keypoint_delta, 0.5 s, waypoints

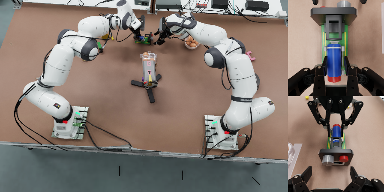R 96 1232 958, -69 72 4, 7 1 100, 88. L -21 1233 974, 32 95 -2, -8 0 -100, 38. Camera 1276, 1 93 36, 100 -1 0

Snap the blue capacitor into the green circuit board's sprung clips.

R480521509497501501500497510 L499500500
